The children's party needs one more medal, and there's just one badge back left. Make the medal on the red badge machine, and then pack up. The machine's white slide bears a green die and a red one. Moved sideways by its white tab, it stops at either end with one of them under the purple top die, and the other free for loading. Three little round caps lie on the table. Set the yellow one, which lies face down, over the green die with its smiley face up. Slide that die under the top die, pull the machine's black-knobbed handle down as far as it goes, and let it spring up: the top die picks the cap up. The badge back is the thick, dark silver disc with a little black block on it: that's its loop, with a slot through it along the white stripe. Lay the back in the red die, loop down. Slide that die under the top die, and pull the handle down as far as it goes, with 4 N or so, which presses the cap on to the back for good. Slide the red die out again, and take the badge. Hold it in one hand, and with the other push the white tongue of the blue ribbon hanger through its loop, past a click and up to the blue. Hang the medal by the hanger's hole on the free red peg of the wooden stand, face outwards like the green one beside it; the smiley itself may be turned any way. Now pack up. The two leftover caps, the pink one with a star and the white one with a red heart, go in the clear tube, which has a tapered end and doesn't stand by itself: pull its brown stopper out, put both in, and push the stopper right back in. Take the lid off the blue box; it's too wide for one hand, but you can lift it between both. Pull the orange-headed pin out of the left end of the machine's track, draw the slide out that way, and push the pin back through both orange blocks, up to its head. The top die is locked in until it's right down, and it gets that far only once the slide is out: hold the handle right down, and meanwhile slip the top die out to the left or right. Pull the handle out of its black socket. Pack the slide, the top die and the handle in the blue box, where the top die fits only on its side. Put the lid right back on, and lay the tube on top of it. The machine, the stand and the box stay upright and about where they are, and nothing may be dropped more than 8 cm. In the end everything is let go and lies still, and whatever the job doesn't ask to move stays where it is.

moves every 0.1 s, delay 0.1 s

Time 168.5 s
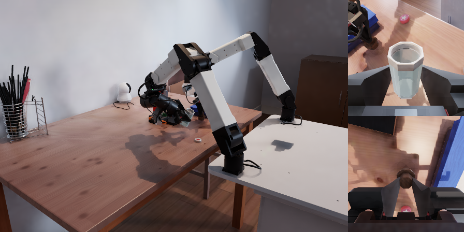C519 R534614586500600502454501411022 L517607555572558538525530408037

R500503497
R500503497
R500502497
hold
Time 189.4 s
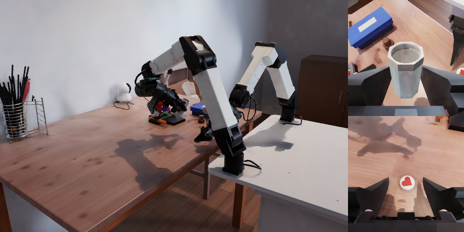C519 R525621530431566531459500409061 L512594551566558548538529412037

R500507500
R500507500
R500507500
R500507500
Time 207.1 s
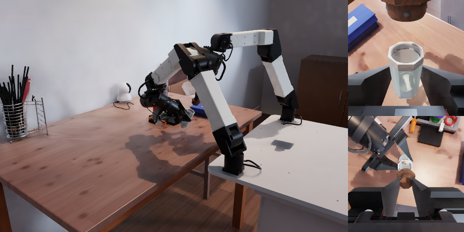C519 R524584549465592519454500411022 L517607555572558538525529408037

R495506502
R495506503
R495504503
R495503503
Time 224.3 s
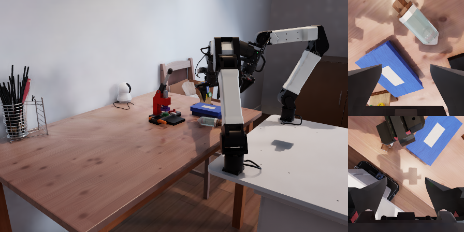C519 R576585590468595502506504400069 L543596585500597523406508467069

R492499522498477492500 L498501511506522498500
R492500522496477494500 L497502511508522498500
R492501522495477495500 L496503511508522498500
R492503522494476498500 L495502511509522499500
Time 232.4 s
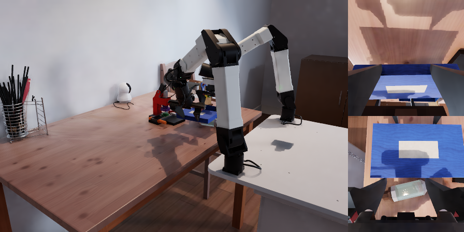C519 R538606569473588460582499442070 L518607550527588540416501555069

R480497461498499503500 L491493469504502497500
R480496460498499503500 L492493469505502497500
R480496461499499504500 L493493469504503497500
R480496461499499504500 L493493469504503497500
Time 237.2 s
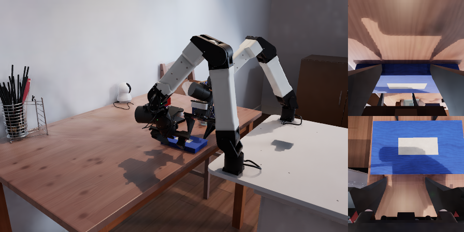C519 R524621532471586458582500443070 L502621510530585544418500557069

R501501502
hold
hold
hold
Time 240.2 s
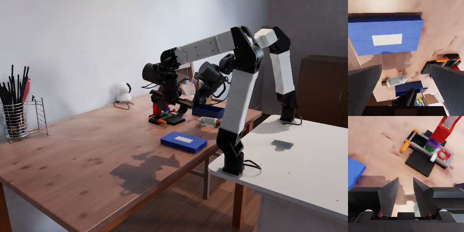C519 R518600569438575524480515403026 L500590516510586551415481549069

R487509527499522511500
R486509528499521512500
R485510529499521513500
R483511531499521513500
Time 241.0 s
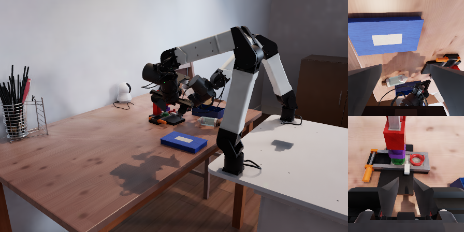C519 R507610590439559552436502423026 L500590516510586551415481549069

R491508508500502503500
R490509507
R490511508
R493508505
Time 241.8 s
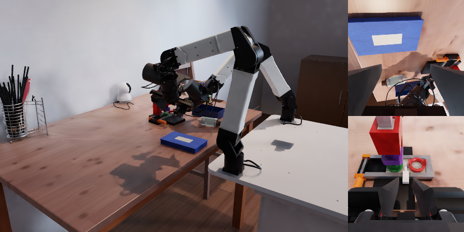C519 R503615594438558553435500424026 L500590516510586551415481549069

R494507504
R495507503
R497505502
R498503500
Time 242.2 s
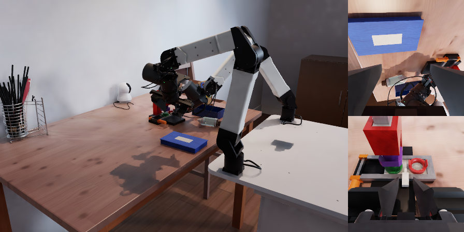C519 R501616596438558553435500424026 L500590516510586551415481549069

R498502500
R498502500
R499502500
R499502500
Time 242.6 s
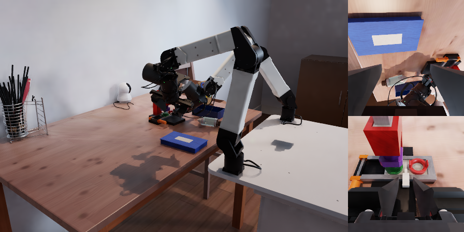C519 R501616596438558553435500424026 L500590516510586551415481549069

hold
hold
hold
hold
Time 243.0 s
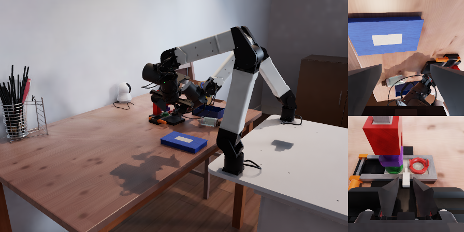C519 R501617596438558553435500424026 L500590516510586551415481549069

R497500496
R493500492
R489500485
R488501481
R491501484
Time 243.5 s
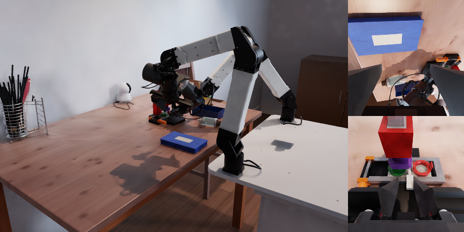C519 R496616591437557553435500424026 L500590516510586551415481549069

R494502487
R494502490
R494502490
R496501491
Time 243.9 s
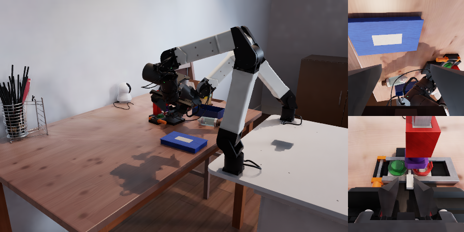C519 R493617588437557553435500424026 L500590516510586551415481549069

R498501494
R499501494
R498501493
R497502492
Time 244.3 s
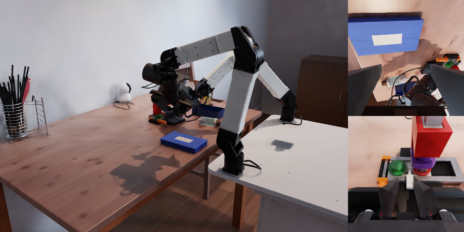C519 R491616586438557553435500424026 L500590516510586551415481549069

R497502492
R498502493
R499501493
R499501494
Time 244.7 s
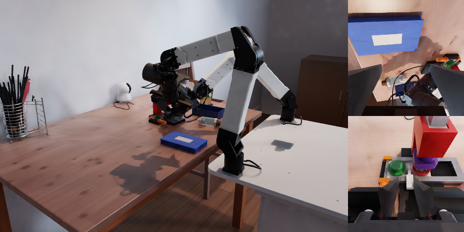C519 R491617585439557555434502425026 L500590516510586551415481549069

R499501494
R499501493
R499501493
R499501494
R499501494
R499501494
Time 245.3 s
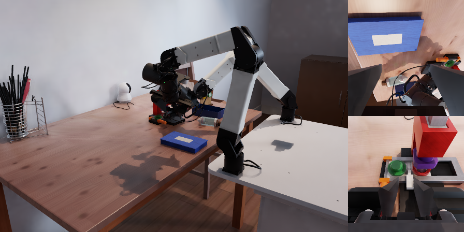C519 R491617585439557555434502425026 L500590516510586551415481549069

R499501495
R499501495
R499501495
R499501495
R499501495
R509494494 L497501512500497500500
R519486493 L494503523501493499500
R523474494499500500500 L489503532502489499465
R523464500500501500500 L486502534503486498465
R526462511503504500500 L485500536503485498479
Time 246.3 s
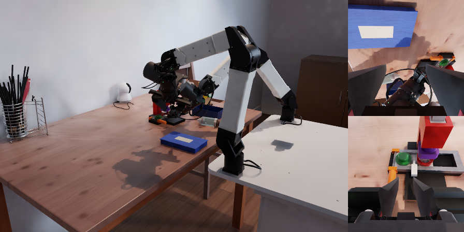C519 R496612577436561547439497420026 L498591525507584553411482541048

R526465525504505498500 L485500536504485497500
R525466529504504497500 L485499535505485497500
R524465532503504497500 L485499534505486497500
R517477530505505498500 L489499522503490499500
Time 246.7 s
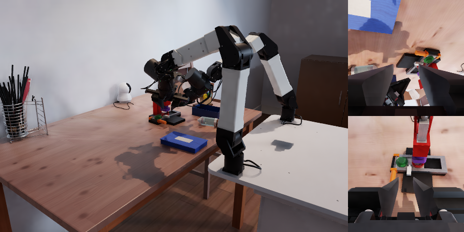C519 R504599577435563543442495419026 L493591538502581559404484525036

R515478532505504498500 L489502523504491498500
R518475536504503497500 L488504529505490497500
R520466541503503497500 L486505536506489496500
R515475535504504498500 L489502525504492498500
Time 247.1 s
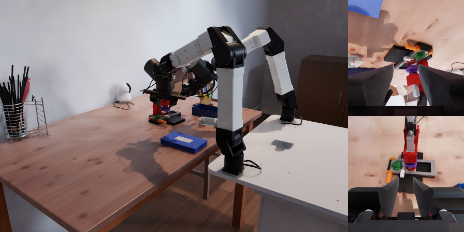C519 R509588583435565539444493417026 L490593550499577564401489512036

R510490526505504498500 L490505525504492498500
R506497521506505498500 L489509530505492497500
R506497521506506499500 L488513536506491496500
R505496522506506499500 L490507525505493498500
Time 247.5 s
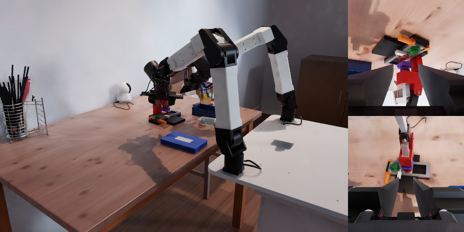C519 R510586584435566537445493416026 L487597561497574567400494503036

R505495522506506500500 L491508525504494499500
R505495522506506500500 L489512530504494498500
R504495518506506500500 L489517535505494497500
R503497511504504500500 L492511523504495499500
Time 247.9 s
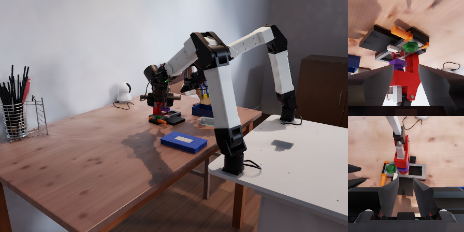C519 R511586588436565541443496418026 L485601570497571570400498498036

R502499506 L493510519503496500500
R501499504 L492511520502496500500
R500499502 L493515520502497500500
L494511516502497500500
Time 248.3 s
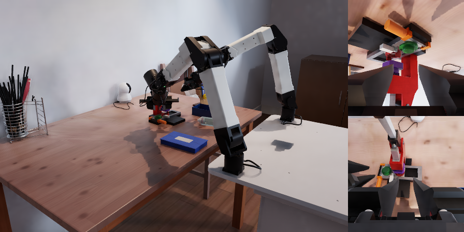C519 R511585590437564544441498419026 L484606578496568573400501494036

L495509512
L496508510
L496508508
L496507507
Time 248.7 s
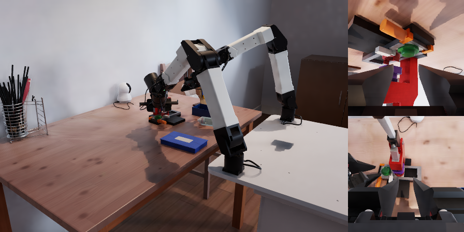C519 R511585590437564544441498419026 L483609581496568574400502493036

L496506507
L496507507
L496507507
L496506505
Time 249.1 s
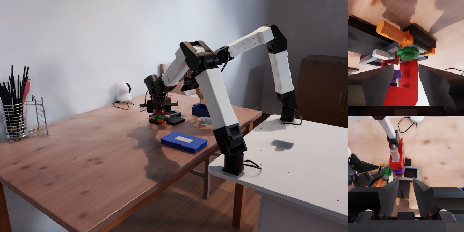C519 R511585590437564544441498419026 L483611584496568574400502493036

L497503503
L497502502
L497501502
L497501502
L497502501
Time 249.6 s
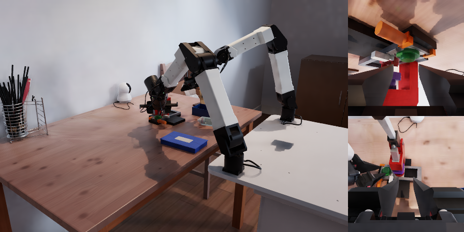C519 R511585590437564544441498419026 L483612584495567574400502492036

L498502501
hold
hold
hold
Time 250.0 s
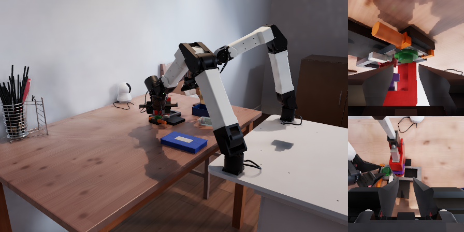C519 R511585590437564544441498419026 L482613585494568574400501492036

hold
L494496504
L489492509
R499507492 L480496513
R497513485501501501500 L474504514
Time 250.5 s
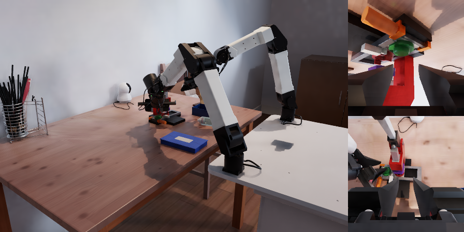C519 R511585590438564544441498419026 L479610588494567574400500492036

R494519476501501502500 L483507507
R492522472502502503500 L495505500
R493520476502503503500 L501501498
R490522479502503503506 L502500500
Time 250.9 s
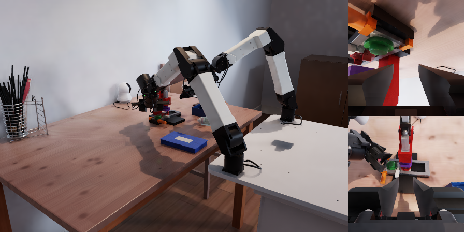C519 R509593581438563547440500420026 L473612591493567573400500490036

R485523483502503504506 L502500500
R486523485502503504500 L502500499
R484522486502503504500 L502501499
R480522486502503505500
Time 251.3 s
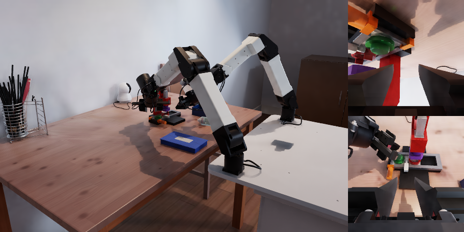C519 R505603575437559551438502422031 L473612591494567574400501491036

R481521488502502505500
R483519491502502504500
R483514494502502504500
R485512495502502503500
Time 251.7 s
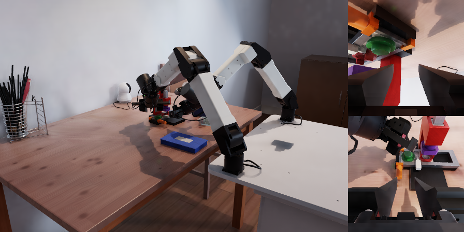C519 R498611571436554554436501423031 L473612591494568574400501491036

R489511495
R492509499
R494507502
R494506504
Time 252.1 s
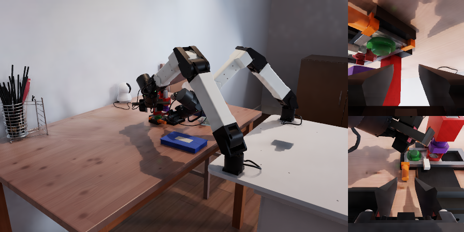C519 R494614570436552556435501424031 L473612591494568573400501491036

R494507504
R495508503
R495507503
R495506502
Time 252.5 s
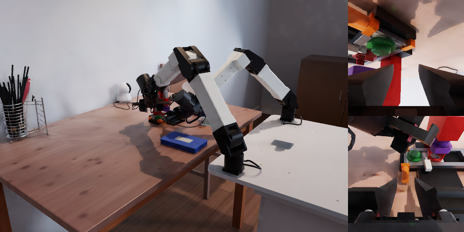C519 R492616572436552557434501425031 L473612591494568573400501491036

R497505501
R499504499
R499503499
R500504499
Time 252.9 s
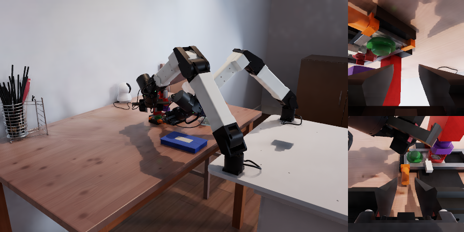C519 R491617572436552557434501425031 L473612591494568573400501491036

R500504499
R499503499
R500503499
R500502500
hold
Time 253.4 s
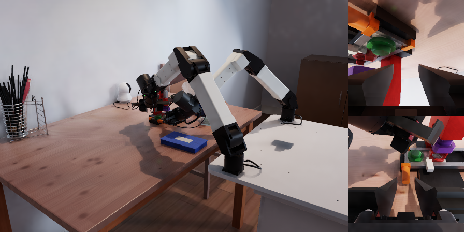C519 R491617572436552556435501424031 L473612591494568573400501491036

hold
R497503502
R495504504
R495504505
R494502504
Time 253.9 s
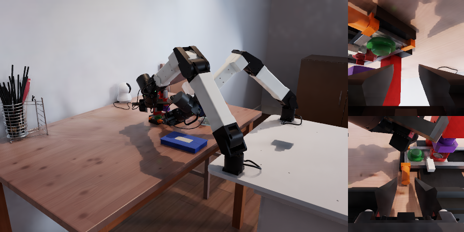C519 R490619573436553556435501424031 L473612591494568573400501491036

R494502503
R494503503
R495502503
R497500501500500501468
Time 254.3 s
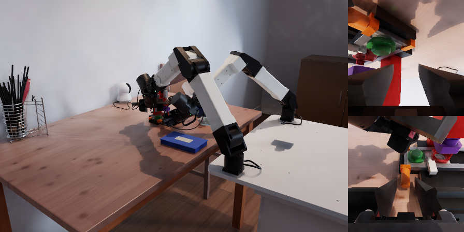C519 R488620575436553556435501424031 L473612591494568573400501491036

R498498500500500501468
R499499500500500501483
R499499500500500501486
R499499499500500501486
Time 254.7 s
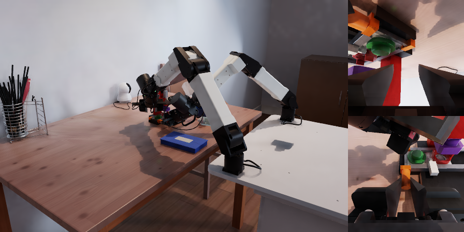C519 R488620575436552556435501424015 L473612591494568573400501491036

R500499500500500501486
hold
hold
hold
